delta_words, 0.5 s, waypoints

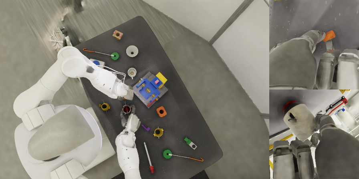R -58 1264 62, -34 70 63, -88 0 -48, 53, tips -53 -67 198, -51 -131 198, -23 -77 97, -4 -81 91, 15 -88 82. L -75 1281 138, -33 94 -8, 91 34 23, 11, tips -40 87 193, -40 107 193, -21 75 100, -1 76 94, 18 83 84. Camera 1322, 0 99 16, 100 0 0

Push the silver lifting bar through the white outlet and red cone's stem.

R right 0 tipaway 0 close 43t500500500i500500500 L right 2 near 9 tipaway 0 close 11
